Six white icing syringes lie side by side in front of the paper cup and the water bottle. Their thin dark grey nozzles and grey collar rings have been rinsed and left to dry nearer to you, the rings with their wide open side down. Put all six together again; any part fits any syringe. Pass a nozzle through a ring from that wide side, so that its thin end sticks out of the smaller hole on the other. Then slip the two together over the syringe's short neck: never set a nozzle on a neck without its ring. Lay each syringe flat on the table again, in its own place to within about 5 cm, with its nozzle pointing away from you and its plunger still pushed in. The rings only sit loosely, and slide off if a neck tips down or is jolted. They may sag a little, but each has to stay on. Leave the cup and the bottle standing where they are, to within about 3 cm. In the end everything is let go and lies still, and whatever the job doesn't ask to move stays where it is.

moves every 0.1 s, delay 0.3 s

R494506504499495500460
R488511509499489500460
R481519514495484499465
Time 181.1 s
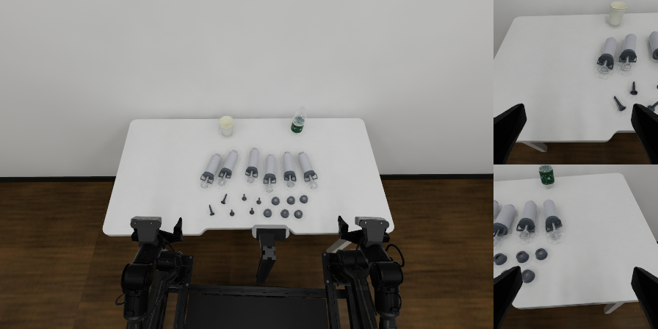C560 R594711323502558581600504494096 L439708320501557582600498500096

R476523519491481499484
R475525520487482498494
R474525520485483497500
R477525519483486495500
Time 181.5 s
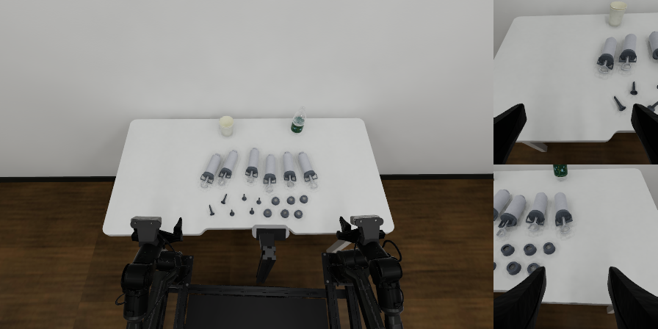C560 R589717326491563577600504509048 L439708320501557582600498500096

R478525519482487494500
R477527520482488494500
R475527521482487495500
R474527523485489495500
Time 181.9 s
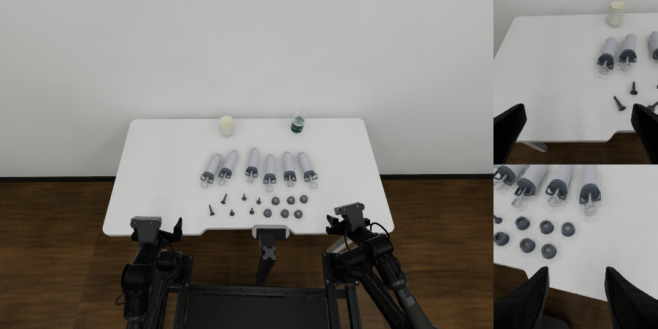C560 R581726331482579559597502526047 L439708320501557582600498500096

R474527523487489494500
R476524521489491495500
R477524521492493496500
R478524520494494497500
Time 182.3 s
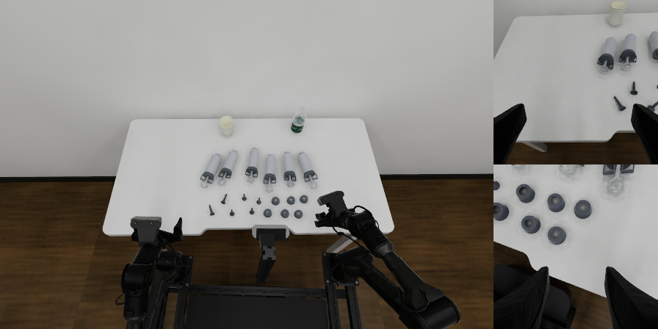C560 R573737336482591537593503538047 L439708320501557582600498500096

R479523519495494497500
R483519517496495497500
R487513514498496498500
R489510512499497499500
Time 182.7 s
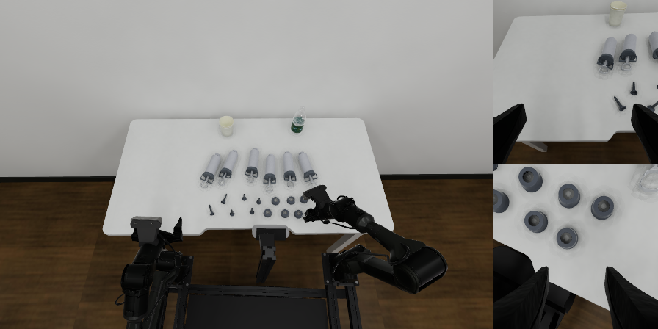C560 R566746341484596525590504544047 L439708320501557582600498500096

R491509510
R492508509500498500500
R492507509
R493507508500498500500
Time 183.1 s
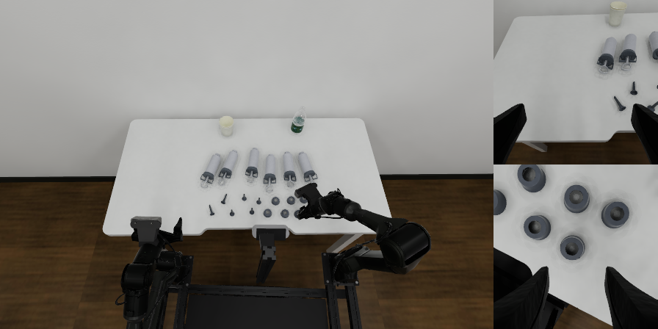C560 R563751344485597521588504547047 L439708320501557582600498500096

R493506508
R493506508500498500500
R493505507
R494503506
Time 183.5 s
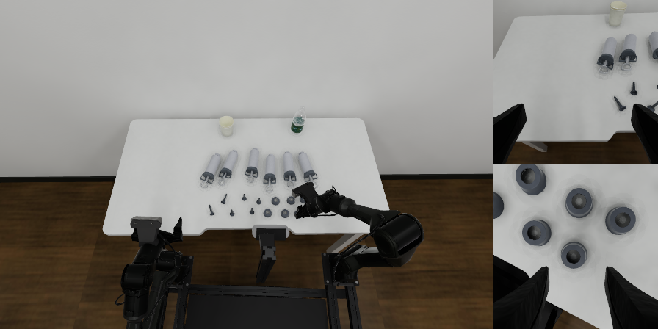C560 R561753346486597519588503548047 L439708320501557582600498500096

R496501504
R497499504
R497499503
R498499503
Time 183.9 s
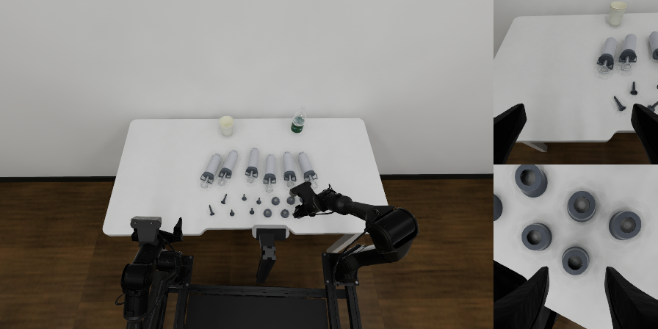C560 R560755346486597519587504548047 L439708320501557582600498500096

R498500503
R498500503
R499500502
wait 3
R499511498500498499500 L503502504495503500468
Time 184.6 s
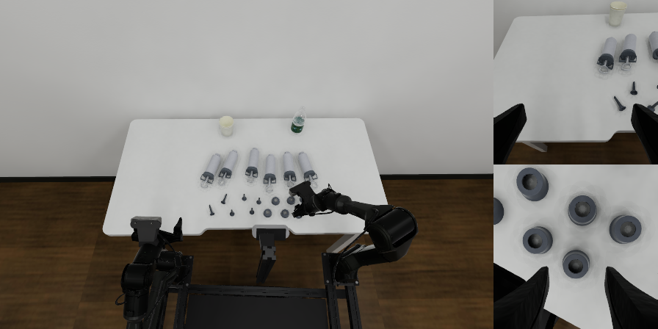C560 R560755347485597519587504549047 L439708320501557582600498500096

R499522496 L507504508490505500468
R500528496 L511506513484508501480
R502529495 L514506517480509502500
R502523497 L517506520478510502500
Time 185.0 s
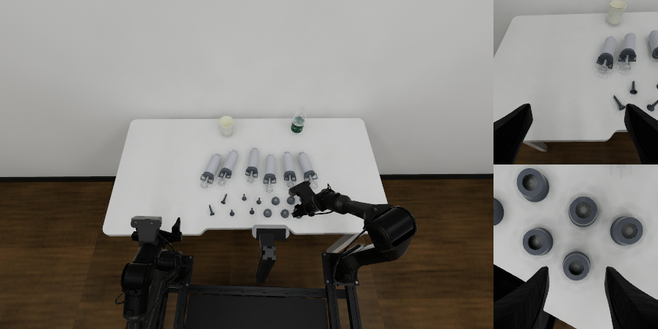C560 R559757348485597520587504550047 L440709321503560580600498497068

R502518497 L518507521477510503500
R502511497 L522509523477510504500
R503506496 L524510525477509504500
R503503496 L526512528478507505500
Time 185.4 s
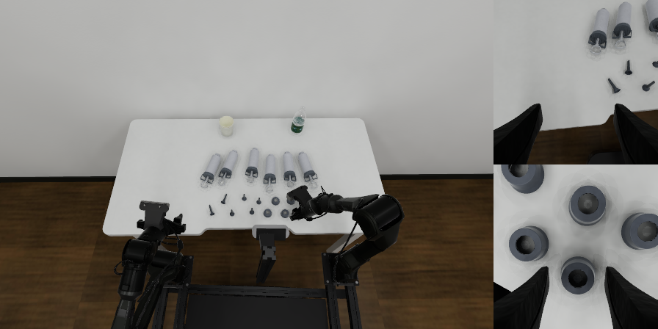C560 R558765347485597520587503550047 L444712326507578563599500489065

R503503495 L524513531479505507500
R504503495 L519510525484504506500
R504503495 L519510526487502506500
R503502496 L521511527488502506500
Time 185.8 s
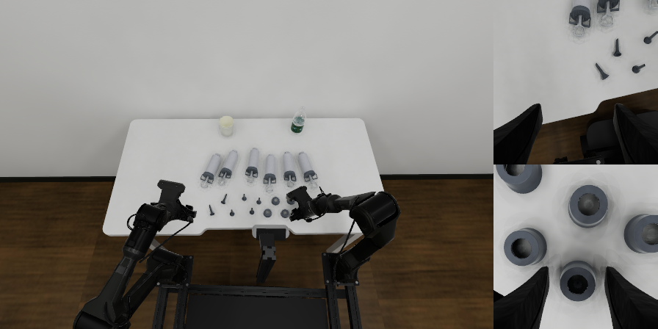C560 R558766348485597520587503550047 L452715335509591540598500478065

R502501498 L524514530487502506500
L518510522490501505500
R500501499500500500494 L518511523492501504500
R500501499500499500494 L520511525493500504500
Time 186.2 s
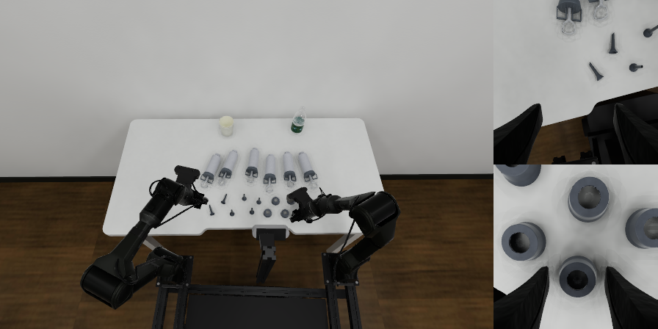C560 R559766346485597519586503550047 L459719345504597525597502475065

L524514530492500505500
L518511523494500504500
R500500500500500500478 L518511523495500504500
R500500500500501500478 L520512526496499503500
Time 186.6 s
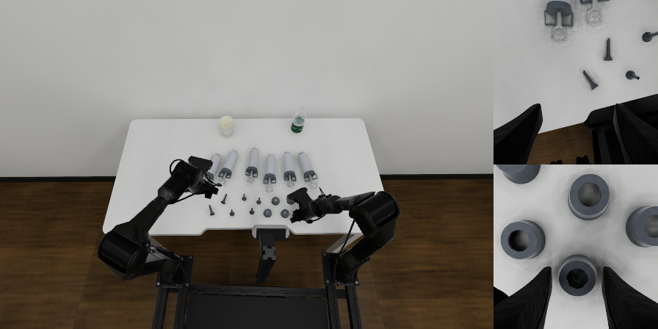C560 R559766346485597519586503551042 L466723353501599517596504474065

R500500500500501500488 L524514531496499504500
R500500500500501500490 L518512523497499503500
R500491500500500500490 L518512523498499503500
R500483500500499500490 L520513525499498502500
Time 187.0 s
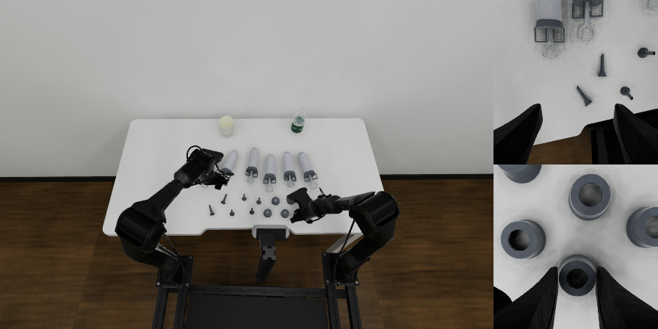C560 R559766346486597519586503550031 L473727362498599513596505474065

R500476500 L524515530499498502500
R499479501 L519512522
R494476503500499500490 L519512523
R489472505500497500490 L521513526500498502500
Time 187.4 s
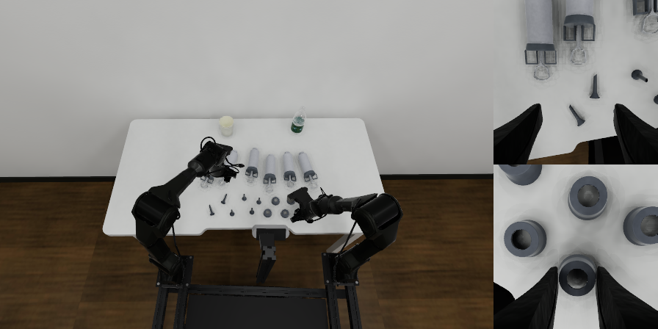C560 R560763346486597519586503551031 L480732371496599512597506475065

R485467506500496500490 L524515530501498502500
R489474505 L518513522
R481483506499496500490 L518513522501498501500
R472490508499493500490 L520513525501497500500
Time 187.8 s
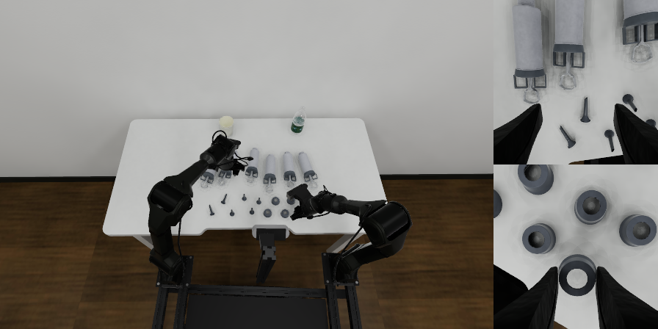C560 R557756347485597518585503553031 L487736381496599513597507477065

R464494511499491500490 L524515529502497500500
R472496508499493499490 L518512521
R472497508499494499490 L518513521502498500500
R469497509499494499490 L520514524503497499500
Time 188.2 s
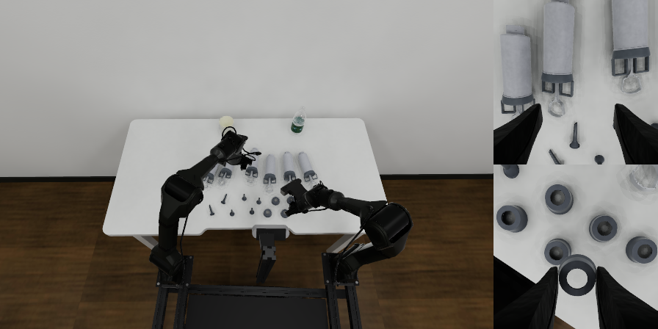C560 R549752350484597517580503559031 L494740390496599515598507479065

R464497511499493500490 L524515530504496499500
R472497509499494500490 L518513522503497500500
R472497508500495500490 L518513522504497499500
R472497507500495500490 L518513522504497498500
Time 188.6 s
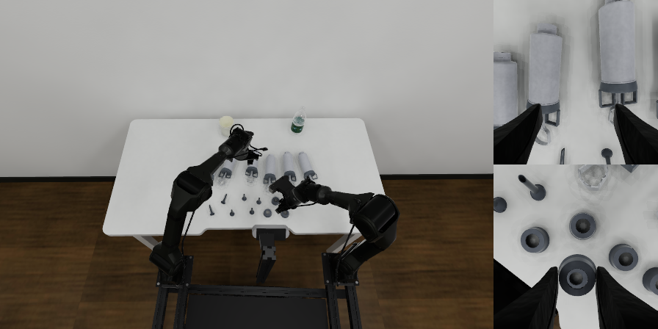C560 R539752353483597515576503565031 L501745399498598519598506482065

R471496508500495500490 L519512523504497498500
R474496507500496500490 L517511520504498498500
R481496505 L513509514503498499500
R485497504499498500490 L510507510
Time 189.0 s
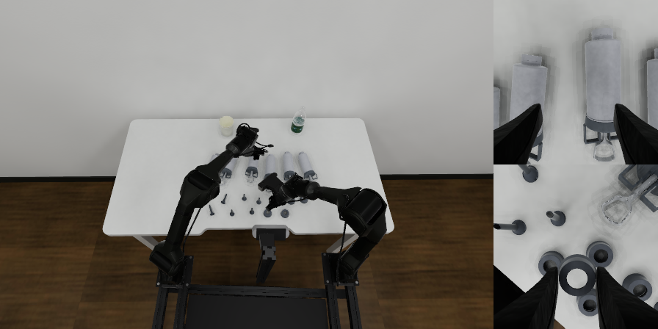C560 R530753355482597514572503570031 L507750407500597524599504485065

R488497503 L509506509502499500500
R489497503500498500490 L508505507502499500500
R490496502 L506505506502499500500
R490496502 L506504506502499499500
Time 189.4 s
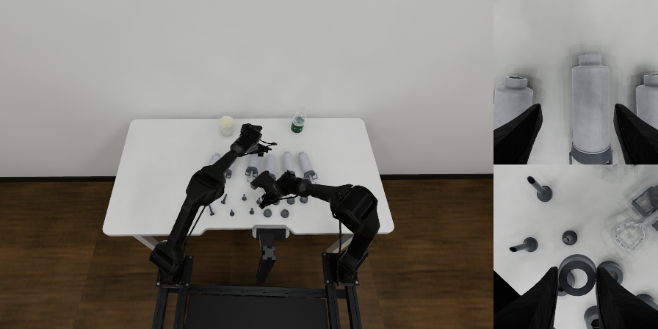C560 R525753357481597514570503571031 L511752412501596527599502487065

R491496502 L506504506
R491496502 L507503507502499499500
R492496502500499500490 L506503506
R495496501 L504502502
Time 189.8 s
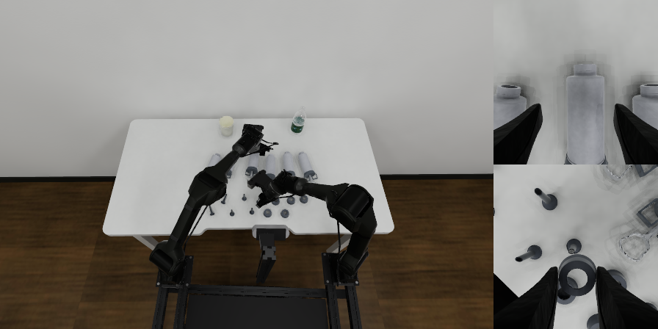C560 R522753358481597514569503573031 L512754414502596529599502488065

R497496500 L502502500
R498497500 L501501498
R498497500 L501501498
R498496500 L500501498
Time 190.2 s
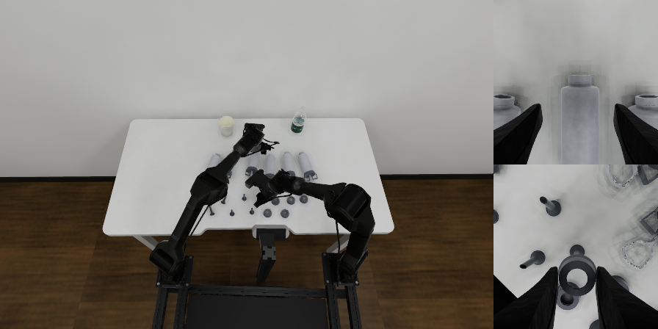C560 R520753358481597514568503573031 L514755416503595531599501488065

R499497500 L500501498
R499498500 L500501498
hold
hold
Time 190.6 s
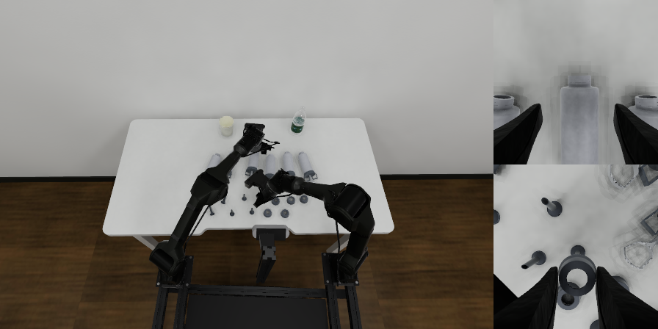C560 R520752358481597513568503573031 L514755416503595530599501488065

hold
hold
R497511503 L500509498
R493522506 L501519495
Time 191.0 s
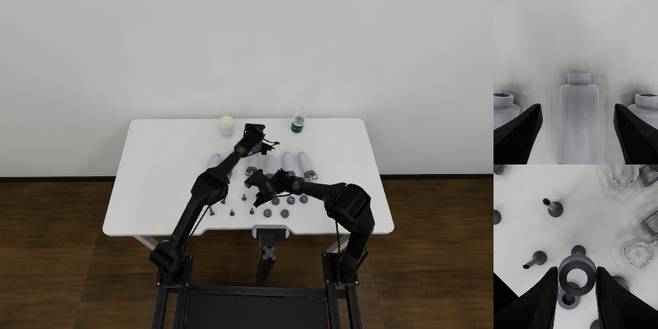C560 R520752358481597513568503573031 L514755415502595530599501488065

R493534506 L501524496
R494539505 L503521499
R497531504 L503512503503501498500
R500524502 L503509504503501498500
R501514501 L502505503503501498500
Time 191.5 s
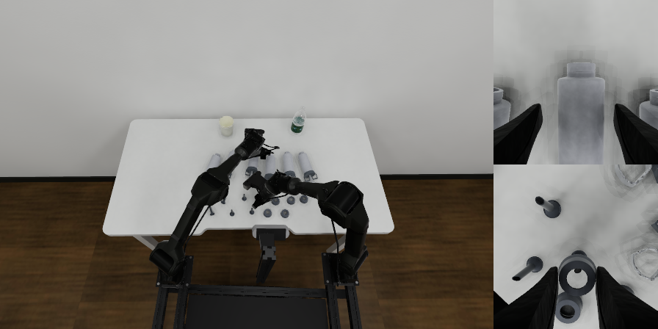C560 R518760359482597513568503573031 L513763413500596528599503489065

R501508501 L502502503
R502505501 L502500502
R502504500 L502497503
R502494500503500504490 L502496503
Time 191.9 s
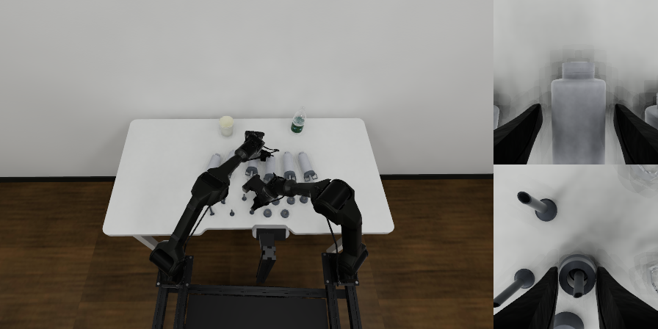C560 R518766359481597513568504573031 L513766413501596529599502488065

R502484500507500508490 L502496502
R501484501506500507514 L501497502
R498487503505500505512 L501497501
R498492503502500503508 L500497501500500500467
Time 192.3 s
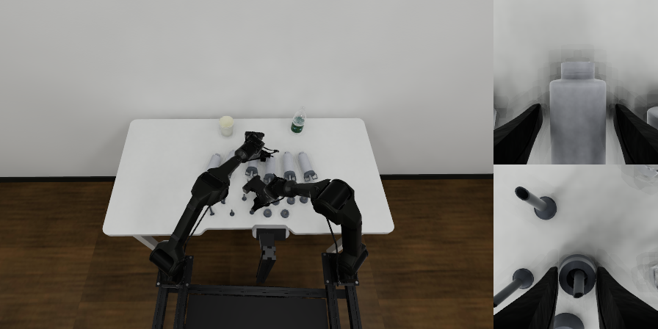C560 R519766359479597515568503574031 L513766413502595530599502488065

R499495502 L500498501500500500467
R499495501 L500484500500500500480
R500495502 L499470500500500500489
R500496502501501501460 L500458496502504500489
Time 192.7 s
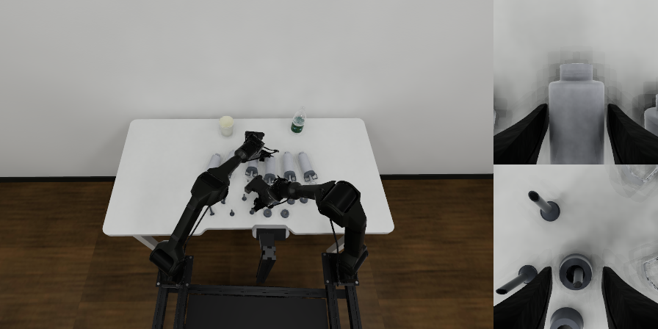C560 R518763359475595518567503574042 L514766414502595531599501488043

R500498501501501501460 L502450493505508499489
R500499501500501500472 L503457491505509499490
R500491501500500500492 L505468487507512498490
R500482501 L506475484510516497490
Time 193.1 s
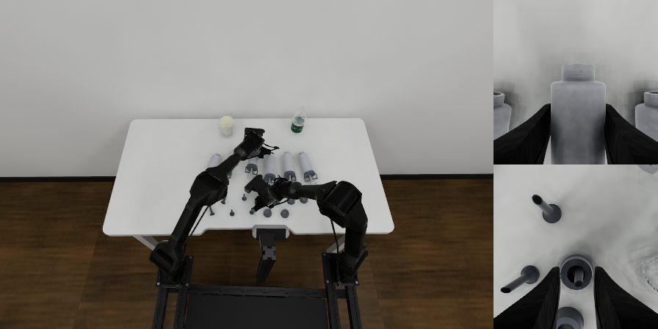C560 R518762359474595519567504574008 L513755414503594533599501486043

R500469500 L506478482513518496490
R500460500 L507477484516519495490
R505456502498502502496 L507477487516517494490
R509456504497505504496 L507479489515515494490
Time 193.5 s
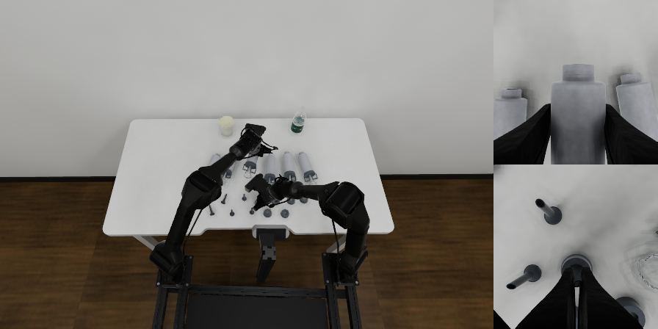C560 R518758359474595519567504574005 L514745408511591540596500472043

R512461504497506504496 L506483491513512495490
R514462505496507506496 L506485491513512496490
R516462505496507507496 L506485490513512496490
R515463505496507508496 L506485490513511496490
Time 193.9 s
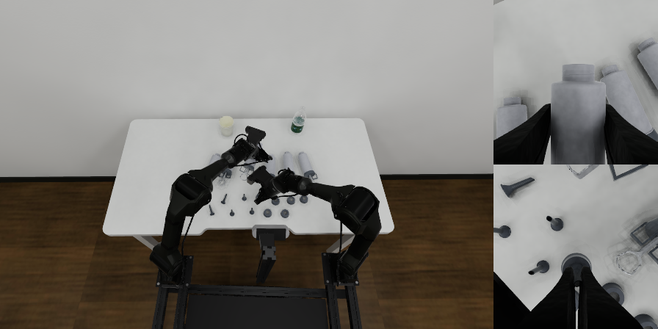C560 R520744361471594519570507571005 L515739404524583550590500456043

R515462505496506509496 L506485490513511495490
R515461506496506510496 L506485490514511494490
R515463505496506509496 L506486490513511495490
R515462505497505510496 L506486490514511495490
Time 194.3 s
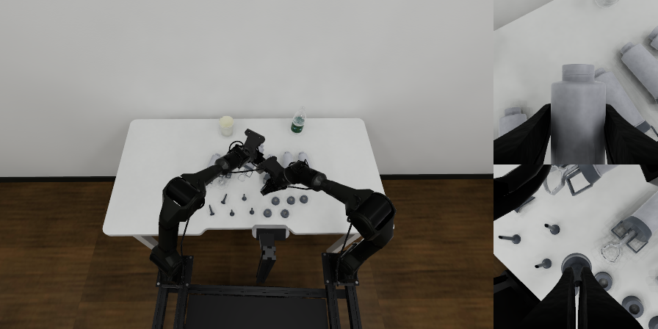C560 R525732363464592519576516563005 L516735400534575557585503447043

R515460505498505511496 L506486490514511495490
R514462505498505511496 L505486490514510495490
R514461506499504511496 L504486490514509494490
R514460507499504511496 L503486490515509494490
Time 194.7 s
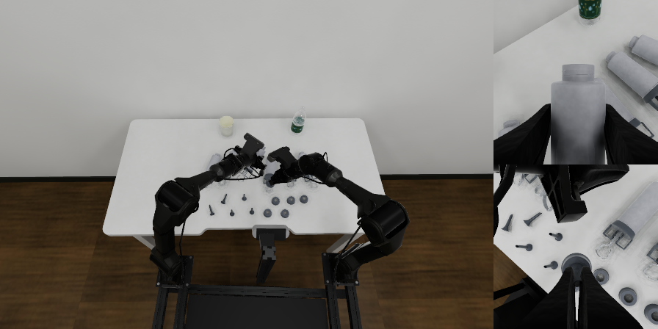C560 R531720366456587520578527556005 L517732396545565562578506437043

R513463507499503510496 L502487492513507493490
R509462510500502511496 L503487490514507492490
R506462513501501511496 L503487488515508492490
R503468511501501508496 L503488490514508494490
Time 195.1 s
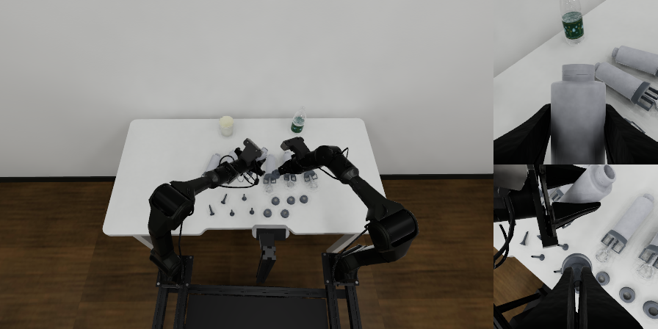C560 R536707369447581523578537551005 L519729391555553564570512430043

R495477514501500505496 L502488491514507494490
R490486515 L502489491514507494490
R487491517 L502490491514507494490
R490497511498499501496 L501492494510505495490
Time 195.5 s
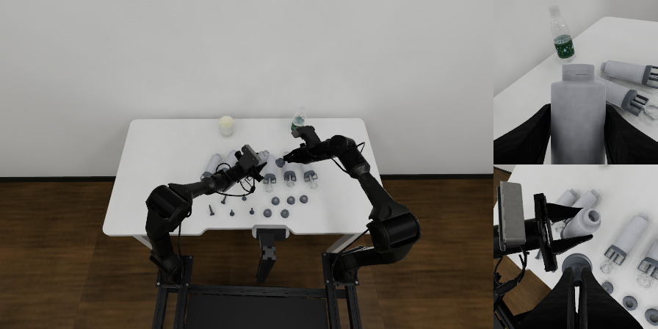C560 R538696374440575527576543550005 L520726387565540565565517426043

R489502507 L501493493510504495490
R488505504498498500496 L501495492510504495490
R487506504 L501496491511505495490
R488505505 L500498494509504495490
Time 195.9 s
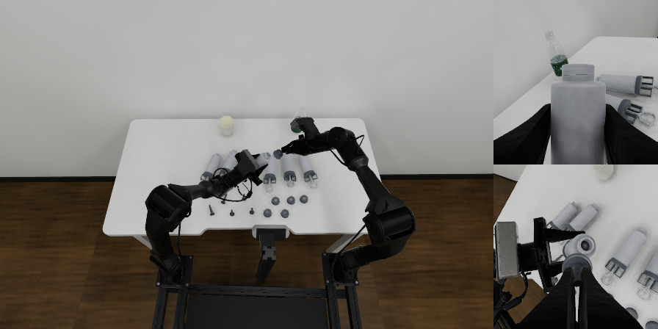C560 R536694379439574528575544549005 L521723384571528564560522423043

R489505504 L500501495507503496490
R489506502 L500502495506503496490
R490507501 L500503495506502497490
R491508500 L500503496505502497490
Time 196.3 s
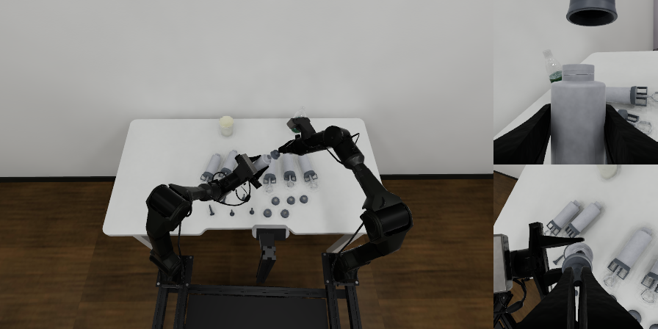C560 R534696380439575526575545549005 L522721381576517563558527423043

R494508500 L499503499503501498490
R495507500 L499504501
R496506500 L499504502
R496506500 L498505502
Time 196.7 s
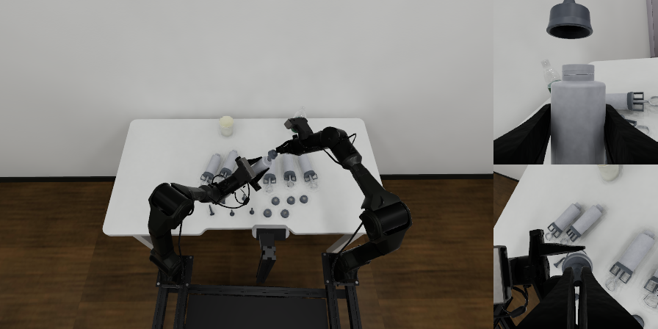C560 R532696380438574527575544550005 L522720379578511561556529423043

R496506500 L498505502
R496506500 L498505502
R497504500 L499503501
R498502500
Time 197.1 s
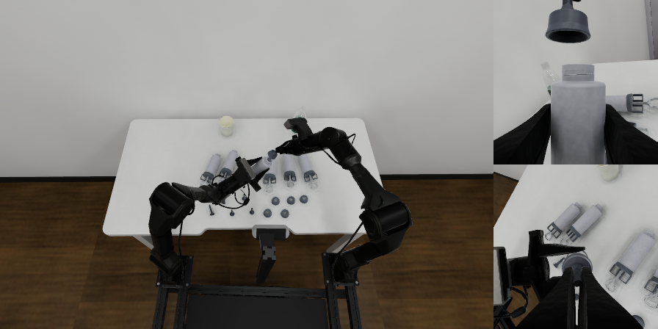C560 R532697380438574527575544549005 L522721379578511561556529423043

hold
hold
hold
hold
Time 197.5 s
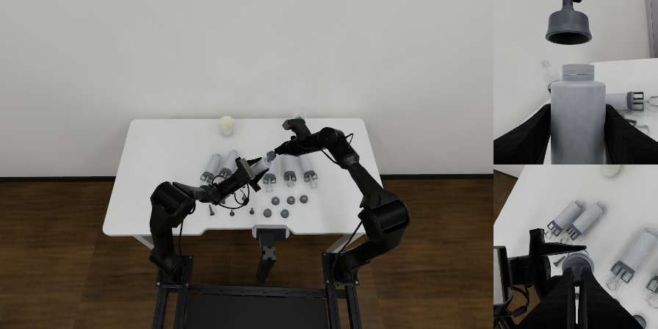C560 R531698380438575526575545549005 L522722379578511561556530423043

R504502500
R507504500
R509506500
R507503500
R504500501
R502498501
R500499499
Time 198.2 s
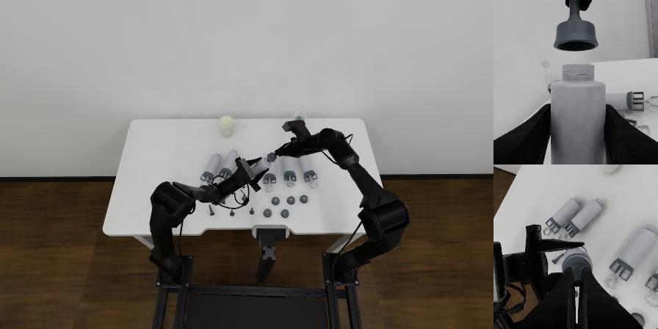C560 R532700380439575524575544550005 L522722379578511561556530423043

R498501498
R496502497
R496501497
R497499497
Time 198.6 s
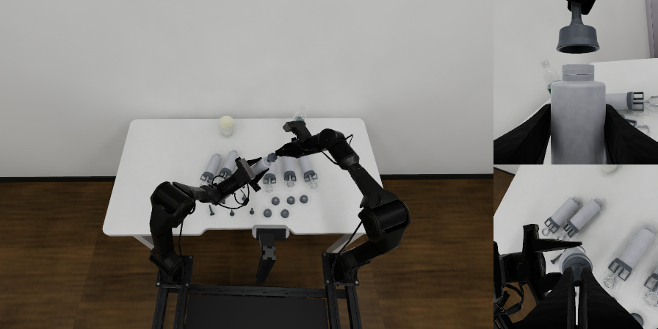C560 R532701380439575525575544549005 L522722379578511561556530423043

R498497498
R499497498
R499496498
R499497498
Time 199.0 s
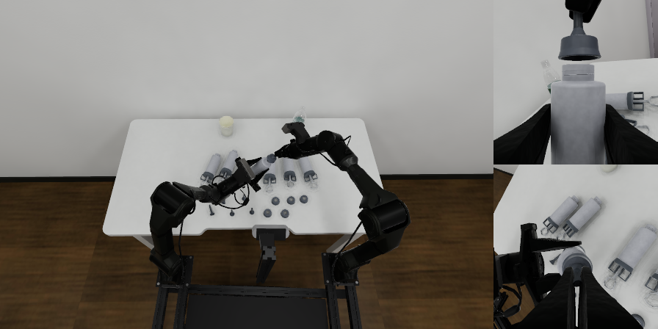C560 R531702380439575525575544549005 L522722379578511561556529423043

R500497499
R500498499
hold
hold
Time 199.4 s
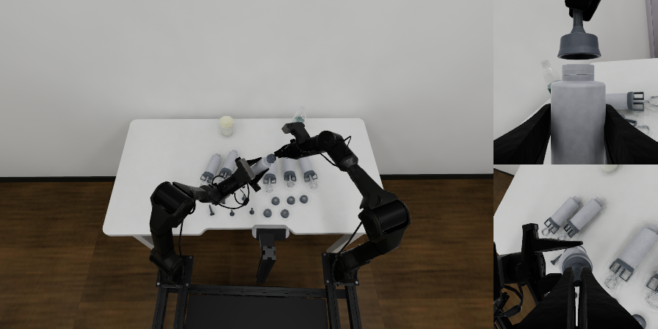C560 R531702380439575525575545549005 L522722379578511561556529423043

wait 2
R499501499
R497501498
R496503498
R496504499
R497505500
